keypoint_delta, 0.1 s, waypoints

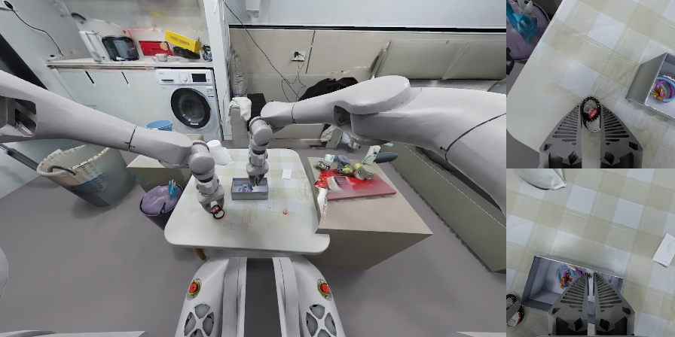R 14 560 518, -4 99 13, 97 0 25, 12. L -178 580 380, -6 99 11, 90 0 43, 45. Base. Camera 603, 0 66 75, 100 0 0

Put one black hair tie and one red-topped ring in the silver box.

R500508500508501500499500498 L499499500497500498505501502 B499500500
